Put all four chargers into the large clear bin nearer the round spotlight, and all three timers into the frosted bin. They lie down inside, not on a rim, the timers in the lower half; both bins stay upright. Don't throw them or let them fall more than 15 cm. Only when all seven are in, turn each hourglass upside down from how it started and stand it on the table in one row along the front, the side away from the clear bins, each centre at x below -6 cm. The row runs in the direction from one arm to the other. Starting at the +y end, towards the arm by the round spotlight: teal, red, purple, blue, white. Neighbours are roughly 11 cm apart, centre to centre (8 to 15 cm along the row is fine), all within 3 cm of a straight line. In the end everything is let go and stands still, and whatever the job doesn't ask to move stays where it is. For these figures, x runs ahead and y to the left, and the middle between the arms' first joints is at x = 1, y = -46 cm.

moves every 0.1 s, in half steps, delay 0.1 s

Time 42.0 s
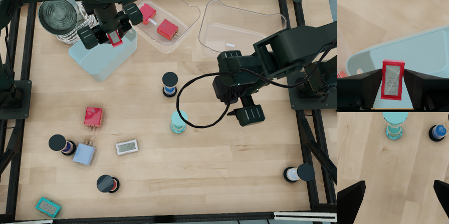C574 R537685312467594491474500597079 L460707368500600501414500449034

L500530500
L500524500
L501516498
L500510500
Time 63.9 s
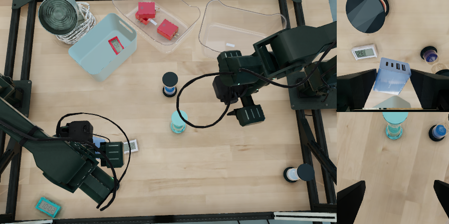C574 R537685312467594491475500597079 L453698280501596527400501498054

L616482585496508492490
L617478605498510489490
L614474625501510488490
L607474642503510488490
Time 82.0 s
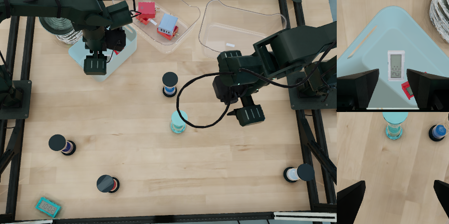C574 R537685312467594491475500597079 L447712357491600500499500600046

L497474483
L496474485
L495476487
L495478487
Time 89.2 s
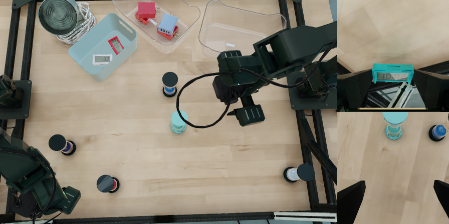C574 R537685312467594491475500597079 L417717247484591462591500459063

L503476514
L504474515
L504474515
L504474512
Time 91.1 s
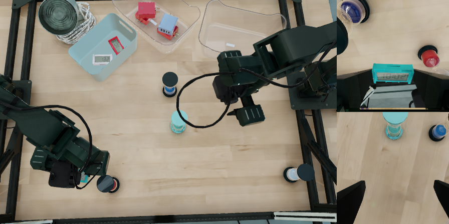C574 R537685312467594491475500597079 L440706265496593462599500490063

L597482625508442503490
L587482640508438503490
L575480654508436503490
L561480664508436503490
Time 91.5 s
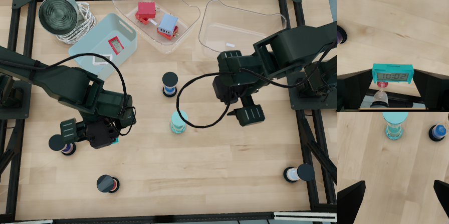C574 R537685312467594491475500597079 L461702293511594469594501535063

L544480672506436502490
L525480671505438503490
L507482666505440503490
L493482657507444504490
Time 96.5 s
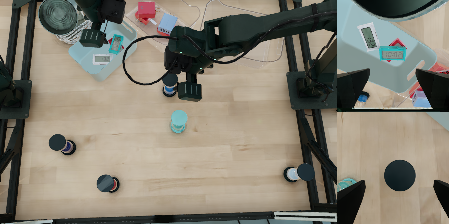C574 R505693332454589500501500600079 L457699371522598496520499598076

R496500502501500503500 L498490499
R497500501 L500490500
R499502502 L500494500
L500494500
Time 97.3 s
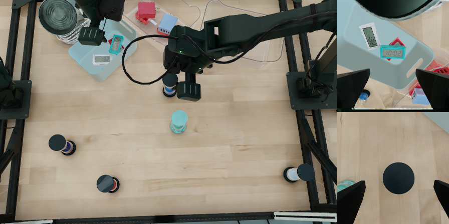C574 R505694333453588501501500600079 L457697371522598496520499598076

L499494502
L500494500
L500494500
L500494500
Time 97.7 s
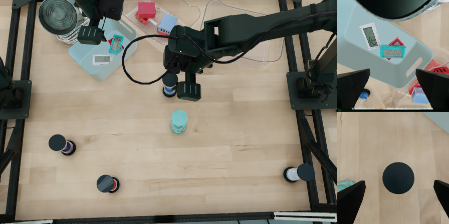C574 R505694333453588501501500600079 L457696371522598496520499598076

L500494500
L500492500
L500494500
hold
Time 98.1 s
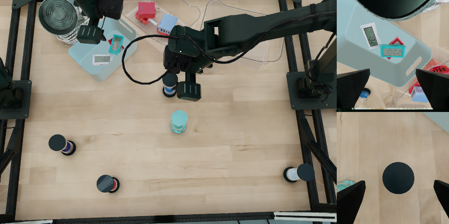C574 R505694333453588501501500600079 L457695371522598496520499598076

hold
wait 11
R494508501 L500488500
R491522499 L500478500
R490526501 L504474493489492498500
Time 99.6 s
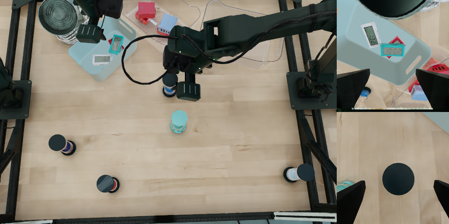C574 R504694333453588501501500600079 L457694371522598496520499598076

R490528501 L506478487479484495500
R490528501 L511482483473476494500
R490528501 L511486481470474494500
R490526501 L512490479468474493500
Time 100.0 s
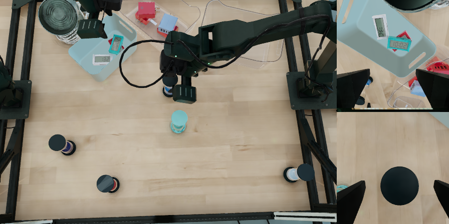C574 R502700333453588501501500600079 L459689368526596486509512599076

R492524502 L513490480468474493500
R494518501 L510492485475478495500
R497512501 L508494488481484497500
R497504501500502500460 L510496485479482495500
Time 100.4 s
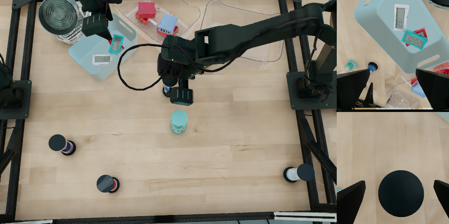C574 R501704333453588501501500600079 L461687365533590473494531595076

R498502499500500500460 L513494480472478495500
R500500500500500500460 L514492478467474495500
R500500500500500500460 L513492480468474493500
R500500500500500500460 L513494477468474493500
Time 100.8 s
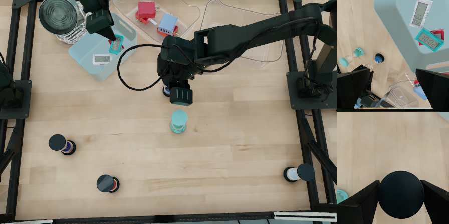C574 R500704333453588501501500600046 L463686362540584464483546587076

R502500501500500500460 L514494478468472493500
R503488499500500500460 L513494477467474495500
R507478497 L513496480467474495500
R506470499511494509490 L512496482468474493500
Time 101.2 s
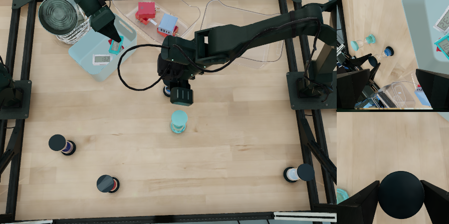C574 R501703333453588501501500600046 L466684357553572455469566568076

R504468498521486519490 L513494480468474493500
R502468497526484522490 L513494480470474494500
R504470493527484521490 L514494478470474494500
R504470493526484522490 L515496481468474493500
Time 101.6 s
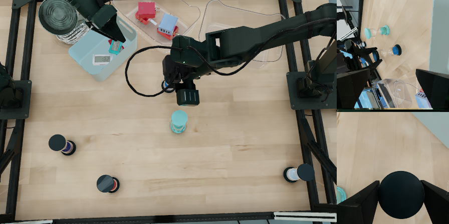C574 R502697332443582507493486599046 L469683353565559452461580546076

R505468496526484522490 L515496481468474493500
R504468493525484520490 L513494480468474493500
R503470495525484520490 L513494480468474493500
R502468494526484522490 L513496480467474495500
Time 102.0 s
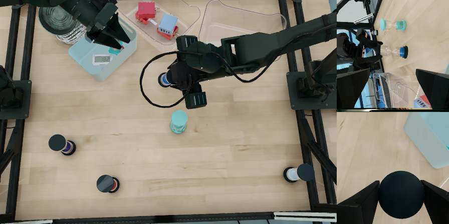C574 R502691331431571513485468593046 L472682349576546455459589521076

R504470493526484522490 L513496480468474493500
R504468493524484521490 L513496480468474493500
R506470492525484520490 L514496483468474493500
R504468493526486522490 L512494482467474495500
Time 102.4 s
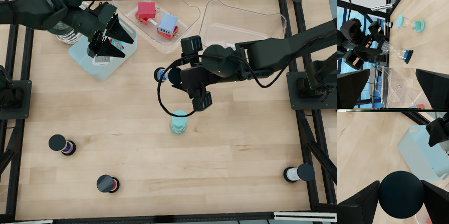C574 R502685329420557515480450584046 L475681345586532461462592493076

R503470492524486521490 L512496482470476494500
R502482497515490513490 L508498488481484497500
R502482497514490512490 L507498490483486496500
R503480495515490513490 L508496491482484495500
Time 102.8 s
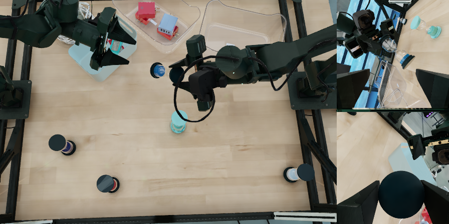C574 R503680328412545515479436574046 L477680342592523469468591473076

R503480495517490514490 L509496489479482495500
R503480495515492513490 L508498491481484497500
R503484495514492512490 L508498491483486496500
R503484495512492511490 L506496492483486496500
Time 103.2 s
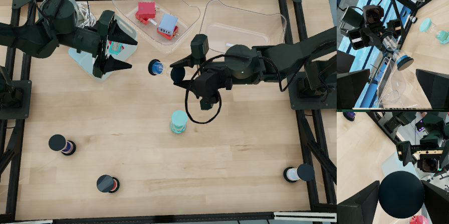C574 R503676327408536513480427565046 L479679340596517477475587458076

R502486497512492511490 L504498493484486499500
R501488498507494507490 L503500495491492499500
R501492498507496504490 L503498495494494498500
R501490498507496507490 L503500495491492499500
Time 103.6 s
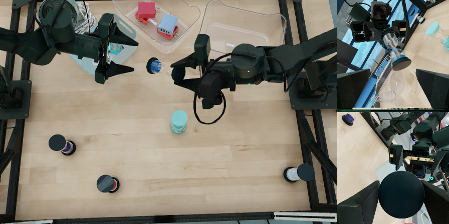C574 R503674326405530510482421559046 L480679338598514483479584449076

R502490497507496507490 L503500495489492498500
R502490497508494506490 L504500498489492498500
R501490498507496504490 L502500497491492499500
R501492498507496504490 L502500497491494499500
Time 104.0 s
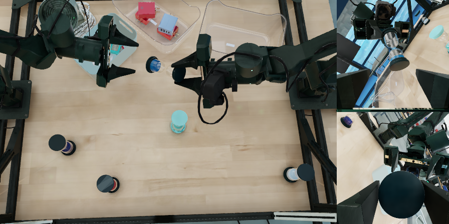C574 R503672325404526508483418555046 L481679337599511487483581443076

R501492498506496506490 L502500497493494500500
R501492498506496506490 L502500497493494500500
R501492498504498505490 L501500496494494498500
R501496498505498503490 L502502497494496498500
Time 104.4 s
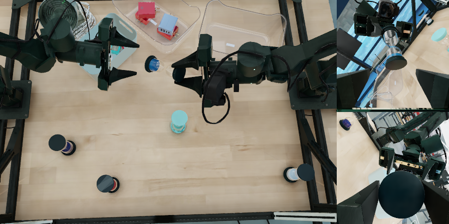C574 R503671325403522507484415551046 L482678336599511490486578440076

R500494500505498503490 L502500497494496498500
R501492498504496505490 L502500497493496500500
R501496498504496505490 L501502496494496501500
R503496499 L501502498496494499500
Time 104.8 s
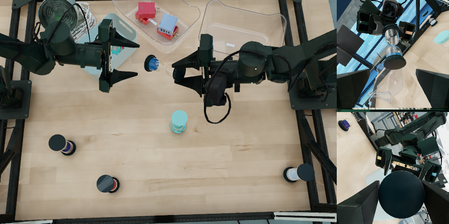C574 R504670325402519505485413548046 L482678336599509493489576435076

L501500498494494498500
L502502497491494499500
L502500497493494500500
L502502497493494500500
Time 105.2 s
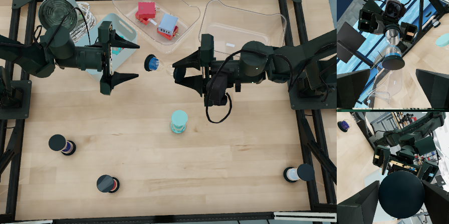C574 R504670325402518505486413547046 L483678335600508497492573432076

hold
hold
hold
hold
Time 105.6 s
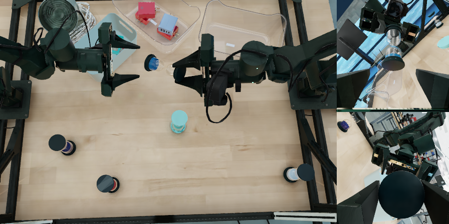C574 R504669325402518505486413547046 L483678335600507499494571430076

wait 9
L512500501
L524500500
L530500498
L532500500
L532500500
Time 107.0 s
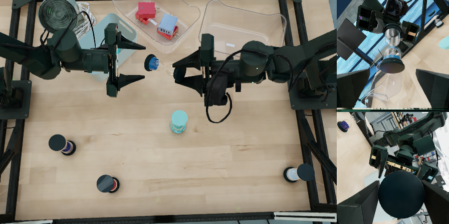C574 R504669325402518505486413547046 L486679334600508499493571430076

L532498500
L531500501
L520500499
L510498499
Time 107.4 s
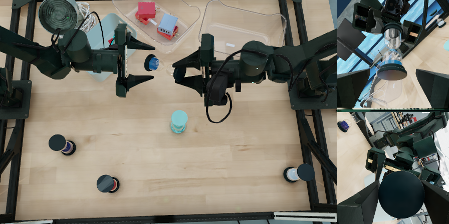C574 R504669325402518505486413547046 L492679334600508499493571430076

L507500500
L506498499501500498460
L502500501501500498460
L500498500500500500460
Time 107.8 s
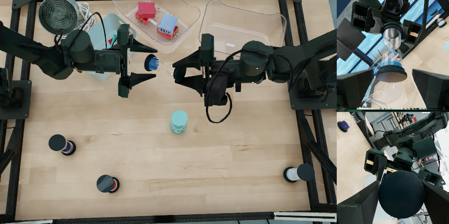C574 R504669325402518505486413547046 L494679334600508499494571430055

L500500500500500500460
L500500500500500500460
L500502500500500500460
R498500499501500498521
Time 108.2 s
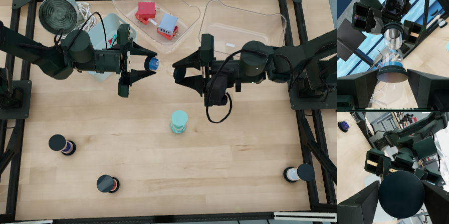C574 R504669324402518505486413547046 L494679334600507499494571430046

R499500497498500499521
R500500500498500499519
hold
hold
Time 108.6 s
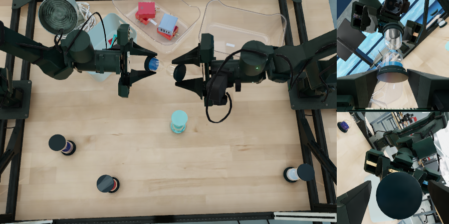C574 R504669325402518505486413547065 L494679334600508499494571430046

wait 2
R511500498
R524500497497500498500
R529500496
R527500496494498498500
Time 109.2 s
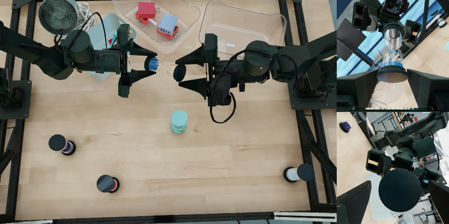C574 R507669324402519504485414548065 L494679334600507499494571430046

R527506496491498496500 L500488500
R526508493487496494500 L500480500
R527510489484496494500 L502472501
R527510489484496494500 L501472503
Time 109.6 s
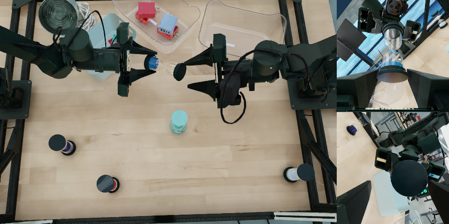C574 R511670323402522502483417553065 L494678334600508499494571430046

R526510491484496494500 L500474500
R524510490484496494500 L499480497
R524512490484496494500 L499484502
R525514488486496493500 L500490500
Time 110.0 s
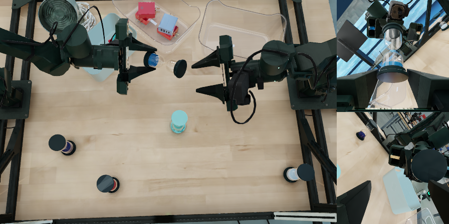C574 R517672321403525497478424562065 L494673334600508499494571430046

R523514487484496494500 L502494501
R523516487484496494500
R525514488484496494500
R522512488486496496500
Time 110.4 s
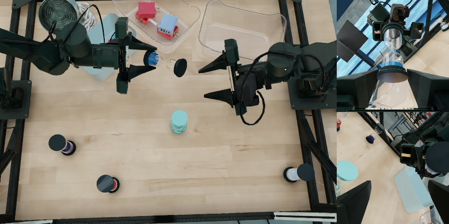C574 R522674319404528492474432569065 L494672334600508499494571430046

R522512488486496496500
R521514487486496493500
R521512487487496494500
R519510489488496497500
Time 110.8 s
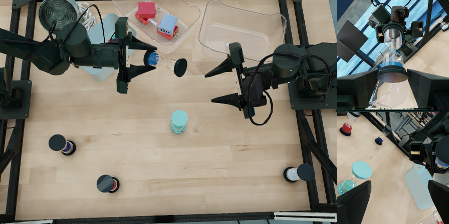C574 R526677316406531487470440574065 L494672335600507499494571430046

R516510491488498497500
R516510491489498495500
R512508493492498497500
R509508494494498498500
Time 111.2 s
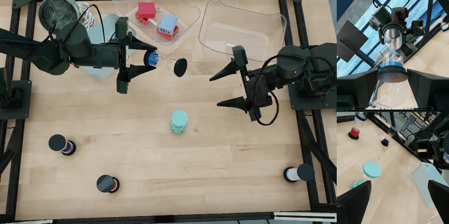C574 R529679315407533483467446578065 L494672335600507499494571430046

R509506494494498498500
R512506493492498497500
R511506495493498496500
R508506496495498497500
